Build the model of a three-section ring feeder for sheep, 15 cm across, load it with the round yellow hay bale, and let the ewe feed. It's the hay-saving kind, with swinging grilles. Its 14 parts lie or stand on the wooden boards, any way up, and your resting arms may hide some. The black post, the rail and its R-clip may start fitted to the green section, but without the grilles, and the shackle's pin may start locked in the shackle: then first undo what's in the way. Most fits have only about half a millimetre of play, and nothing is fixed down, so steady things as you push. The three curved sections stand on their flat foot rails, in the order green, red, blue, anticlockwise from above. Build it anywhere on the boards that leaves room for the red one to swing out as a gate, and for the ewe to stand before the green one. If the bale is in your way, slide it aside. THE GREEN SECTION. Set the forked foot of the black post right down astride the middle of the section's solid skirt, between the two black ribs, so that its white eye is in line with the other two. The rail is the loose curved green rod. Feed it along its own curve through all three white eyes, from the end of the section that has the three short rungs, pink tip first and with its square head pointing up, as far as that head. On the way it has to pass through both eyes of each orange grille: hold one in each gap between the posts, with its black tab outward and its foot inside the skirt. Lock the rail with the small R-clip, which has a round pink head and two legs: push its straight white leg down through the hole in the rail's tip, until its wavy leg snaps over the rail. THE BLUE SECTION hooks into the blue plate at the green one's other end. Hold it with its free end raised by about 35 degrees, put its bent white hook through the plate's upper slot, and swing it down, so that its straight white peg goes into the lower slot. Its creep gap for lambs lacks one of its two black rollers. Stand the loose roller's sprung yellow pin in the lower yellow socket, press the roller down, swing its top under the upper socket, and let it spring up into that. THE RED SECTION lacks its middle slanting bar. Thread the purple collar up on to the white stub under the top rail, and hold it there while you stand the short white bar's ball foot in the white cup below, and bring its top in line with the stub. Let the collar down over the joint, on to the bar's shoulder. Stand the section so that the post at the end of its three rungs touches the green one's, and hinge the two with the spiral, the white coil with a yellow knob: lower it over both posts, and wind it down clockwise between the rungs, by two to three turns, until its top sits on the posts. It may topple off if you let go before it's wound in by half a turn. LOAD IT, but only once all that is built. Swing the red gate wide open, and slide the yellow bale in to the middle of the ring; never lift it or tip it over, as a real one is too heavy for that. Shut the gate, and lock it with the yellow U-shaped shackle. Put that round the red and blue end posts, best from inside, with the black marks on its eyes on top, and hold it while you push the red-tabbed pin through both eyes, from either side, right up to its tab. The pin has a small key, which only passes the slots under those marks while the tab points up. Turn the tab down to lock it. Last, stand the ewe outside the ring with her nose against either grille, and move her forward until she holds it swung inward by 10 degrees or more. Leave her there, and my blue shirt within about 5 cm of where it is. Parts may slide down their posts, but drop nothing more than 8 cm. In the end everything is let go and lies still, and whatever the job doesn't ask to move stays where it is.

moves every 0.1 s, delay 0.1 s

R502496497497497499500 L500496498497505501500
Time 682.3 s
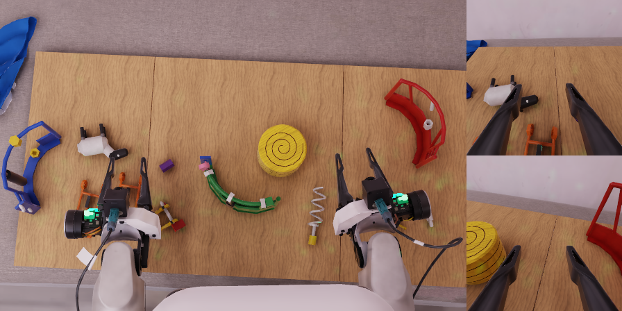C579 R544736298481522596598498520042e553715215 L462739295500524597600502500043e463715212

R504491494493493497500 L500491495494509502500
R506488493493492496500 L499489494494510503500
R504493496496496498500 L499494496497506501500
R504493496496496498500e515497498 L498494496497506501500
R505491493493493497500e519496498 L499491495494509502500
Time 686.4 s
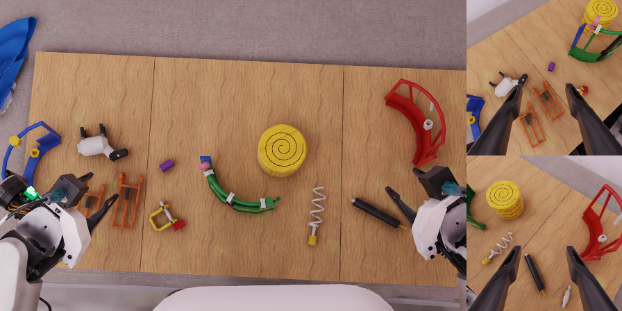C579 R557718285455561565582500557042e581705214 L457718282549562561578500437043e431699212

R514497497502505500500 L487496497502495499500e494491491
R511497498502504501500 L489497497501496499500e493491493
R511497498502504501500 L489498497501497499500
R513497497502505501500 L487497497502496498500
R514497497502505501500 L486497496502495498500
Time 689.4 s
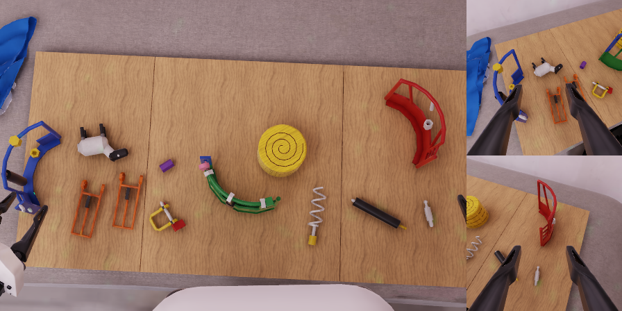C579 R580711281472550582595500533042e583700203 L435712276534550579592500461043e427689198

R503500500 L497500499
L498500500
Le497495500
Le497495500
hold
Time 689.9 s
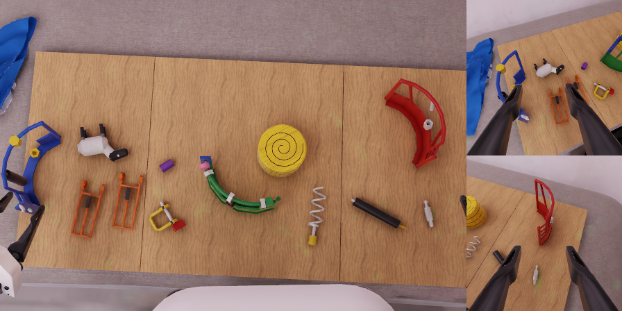C579 R581711281473550582595500532042e583700203 L434712276533549580592500461043e427689198

hold
hold
hold
R499501501e499501500
R495502503501498502500e500501502
R488504506501496504500e501502505
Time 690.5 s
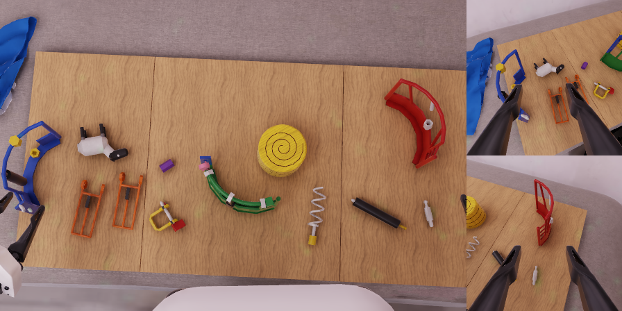C579 R580711281472549583595500532042e583700204 L434712276533550580592500461043e427688198

R482506509500494505500e501503509
R478508511499493507500e502503512
R473509512499492508500e502503514
R469510512499490507500e502503516
R467512511498489507500e503502518
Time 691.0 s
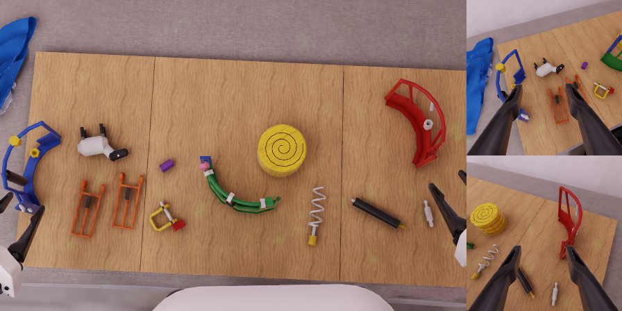C579 R570715286457546578590511543042e584701209 L434712276533550580592500461043e427688198

R465513509497489507500e503501519
R465514508496488506500e503500520
R466514506495488505500e503499521
R468516503495489504500e503498521
R470518500495489502500e503497520
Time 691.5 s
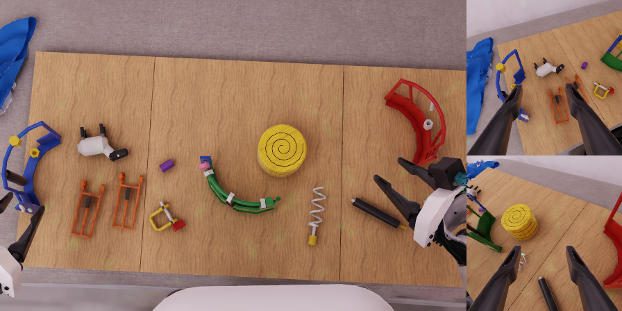C579 R552722290437544564577524560042e585701219 L434712276533550580592500461043e427688198

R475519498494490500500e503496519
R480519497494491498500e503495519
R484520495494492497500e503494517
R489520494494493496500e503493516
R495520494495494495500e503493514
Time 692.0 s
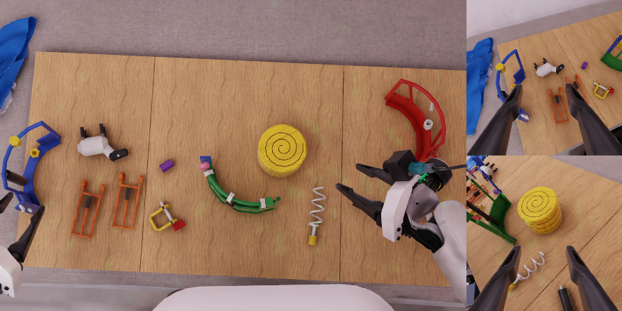C579 R541732288428551547566529569042e587699228 L434712276533550580592500461043e427688198

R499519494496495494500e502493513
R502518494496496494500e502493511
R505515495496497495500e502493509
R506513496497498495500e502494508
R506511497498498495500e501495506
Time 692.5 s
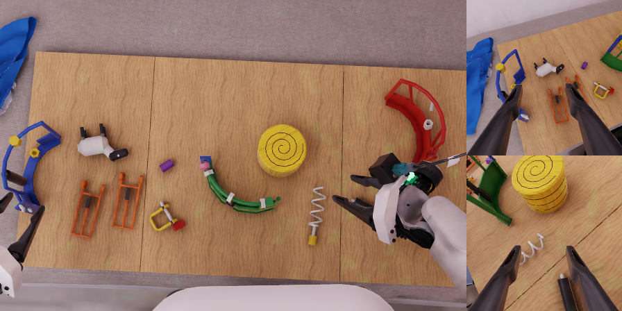C579 R541741285430561538564528571042e588695234 L434712276533550580592500461043e427688198

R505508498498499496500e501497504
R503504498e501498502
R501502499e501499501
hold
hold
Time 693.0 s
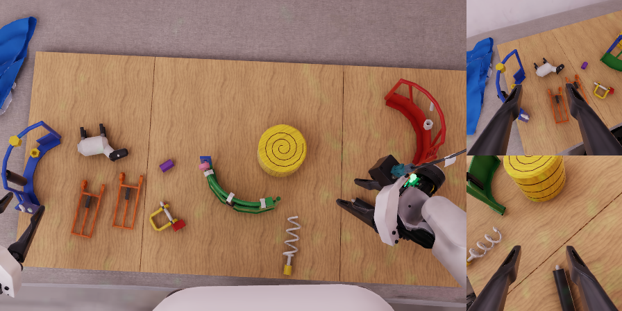C579 R543744285433565536564527572042e588694236 L434712276533550580592500461043e427688198

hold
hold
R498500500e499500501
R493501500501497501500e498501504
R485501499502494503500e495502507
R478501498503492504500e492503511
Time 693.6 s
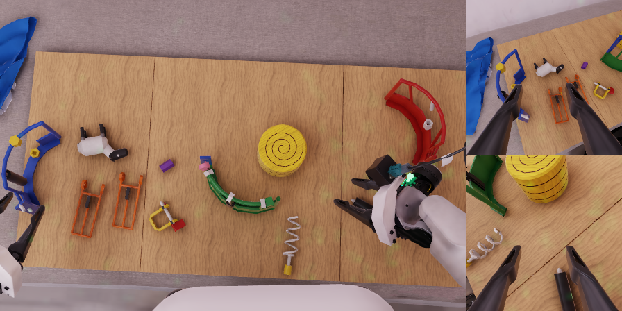C579 R541744284431564535562527573042e587694237 L434712276533550580592500461043e427688198

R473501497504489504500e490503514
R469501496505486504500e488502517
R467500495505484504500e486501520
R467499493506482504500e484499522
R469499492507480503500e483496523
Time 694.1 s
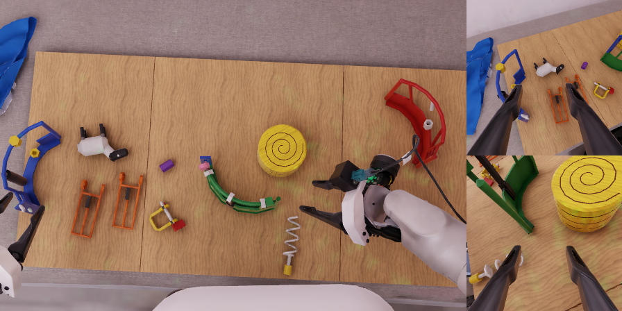C579 R526744282420555522541525588042e581695245 L434712276533550580592500461043e427688198

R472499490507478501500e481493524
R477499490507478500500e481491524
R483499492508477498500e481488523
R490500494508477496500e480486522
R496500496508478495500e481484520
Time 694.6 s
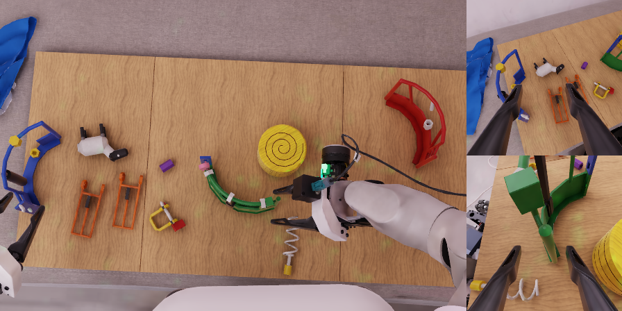C579 R514744277416553496504513599042e572690257 L434712276533550580592500461043e427688198

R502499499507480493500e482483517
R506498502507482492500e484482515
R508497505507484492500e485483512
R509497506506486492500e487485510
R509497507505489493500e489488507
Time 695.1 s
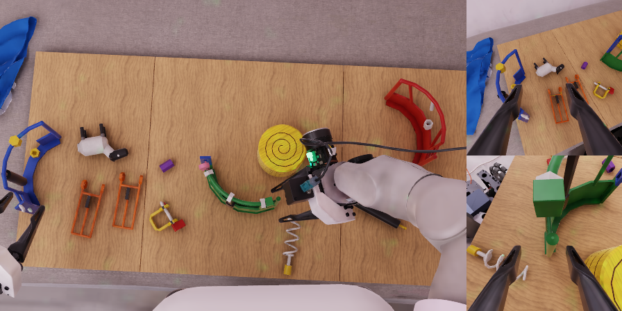C579 R516743278427565477472502596042e564682265 L434712276533550580592500461043e427688198

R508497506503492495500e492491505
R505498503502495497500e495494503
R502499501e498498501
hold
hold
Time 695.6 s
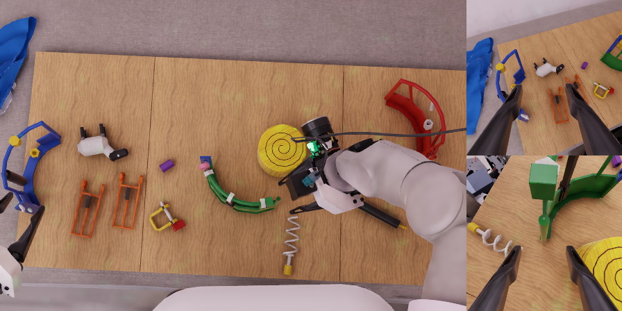C579 R519742280434570474463500593042e561678266 L434712276533550580592500461043e427688198

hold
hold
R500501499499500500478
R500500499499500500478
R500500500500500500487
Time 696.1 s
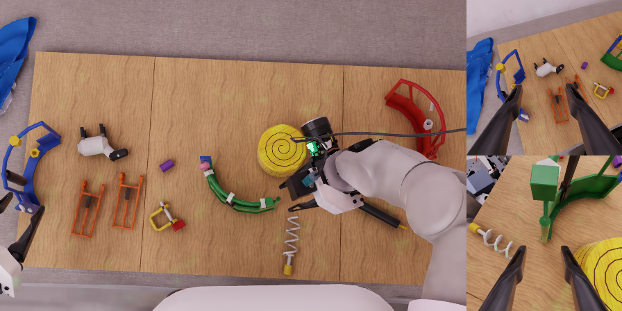C579 R519742280434570473463501593027e560679266 L434712276533550580592500461043e427688198

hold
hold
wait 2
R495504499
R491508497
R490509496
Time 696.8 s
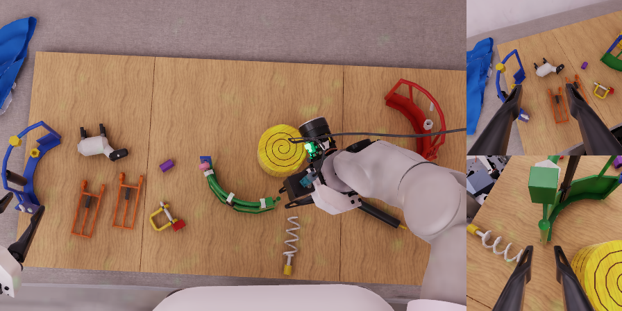C579 R518743280434570473462500593020e560679266 L434712276533550580592500461043e427688198

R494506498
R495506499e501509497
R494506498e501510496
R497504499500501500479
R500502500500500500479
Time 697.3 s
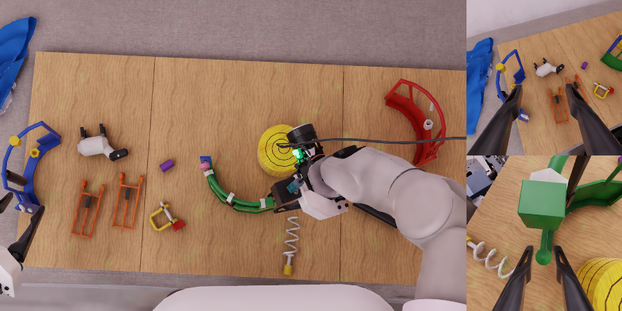C579 R514746278434570473462500593014e558683265 L434712276533550580592500461043e427688198

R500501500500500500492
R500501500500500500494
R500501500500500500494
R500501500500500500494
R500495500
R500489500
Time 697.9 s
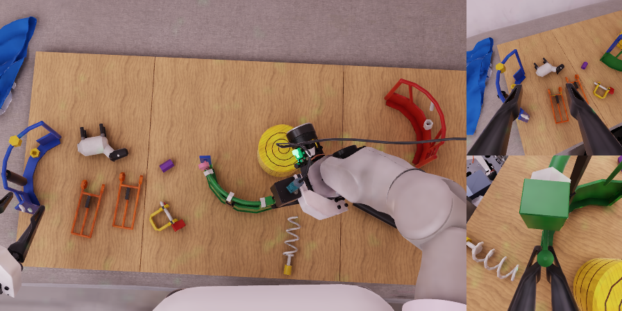C579 R514746278434570473462500593006e559683265 L434712276533550580592500461043e427688198

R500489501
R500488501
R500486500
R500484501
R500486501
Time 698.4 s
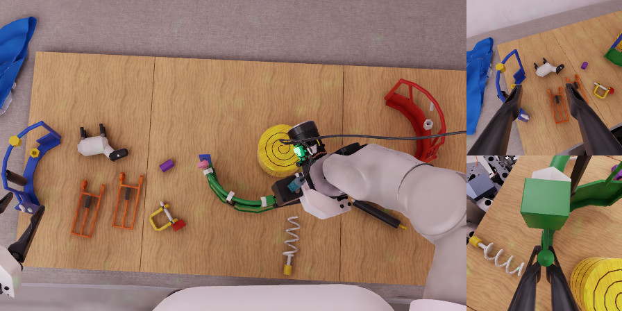C579 R514740278434570473462501592006e561679266 L434712276533550580592500461043e427688198

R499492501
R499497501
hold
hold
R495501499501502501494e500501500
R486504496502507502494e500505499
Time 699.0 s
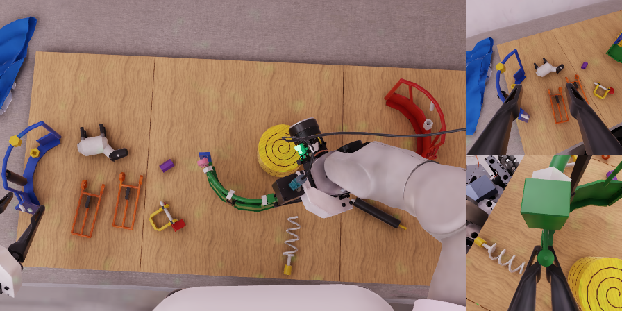C579 R514738278434570474463500593006e562677267 L434712276533550580592500461043e427688198

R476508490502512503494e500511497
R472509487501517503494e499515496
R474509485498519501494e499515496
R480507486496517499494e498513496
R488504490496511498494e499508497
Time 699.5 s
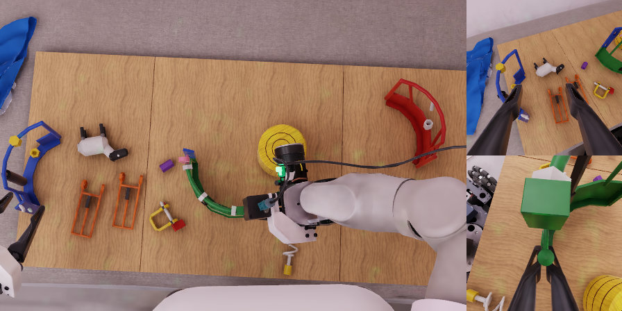C579 R503742274429570494489497599006e562682265 L434712276533550580592500461043e427688198

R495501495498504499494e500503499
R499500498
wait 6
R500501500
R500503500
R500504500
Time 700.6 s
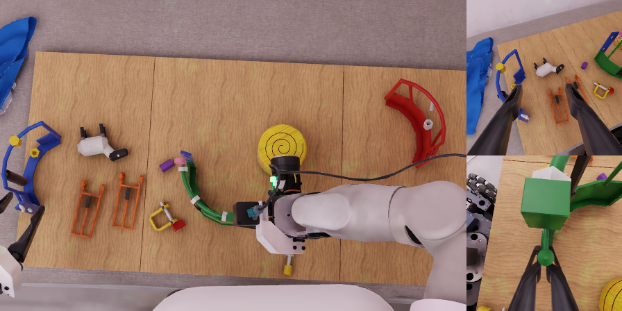C579 R501743272429570497496500600006e562684264 L434712276533550580592500461043e427688198

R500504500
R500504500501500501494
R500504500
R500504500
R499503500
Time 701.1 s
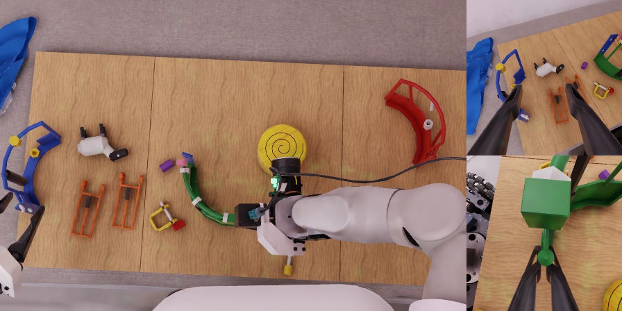C579 R501744272428570498496499600006e562685264 L434712276533550580592500461043e427688198

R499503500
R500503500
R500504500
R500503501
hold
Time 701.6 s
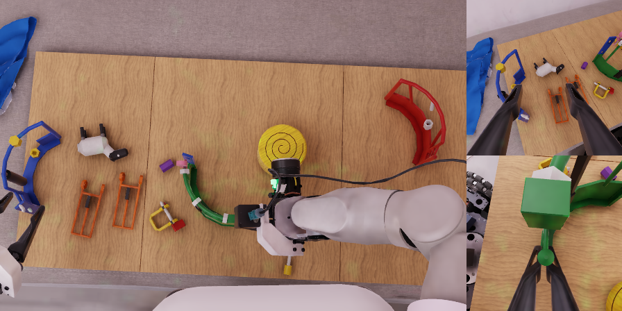C579 R501746272428570498496499600006e561686264 L434712276533550580592500461043e427688198

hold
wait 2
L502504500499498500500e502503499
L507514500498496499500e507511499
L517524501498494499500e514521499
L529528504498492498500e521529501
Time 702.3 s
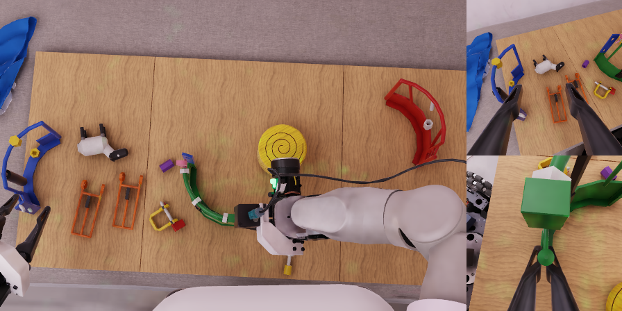C579 R501746272428570498496499600006e561686264 L436716276530551580594499466043e429691198

L542524509499492497500e527533505
L551515514502494495500e531533510
L555504517505495494500e532530513
L553494517506496494500e530524515
L544489514506498494500e525517513
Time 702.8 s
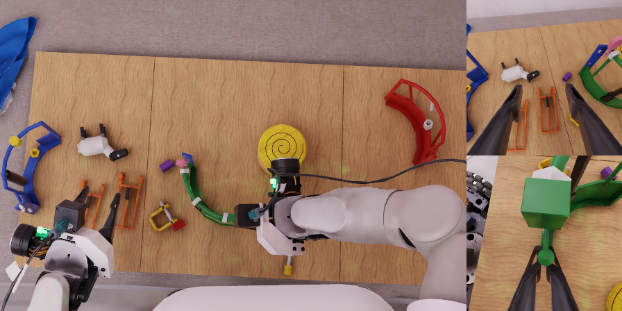C579 R501746272428570498496499600006e561686264 L459725282522548585597494478043e442706202

L528490508504499496500e516510509
L511495503e506504504
L503498501
hold
hold
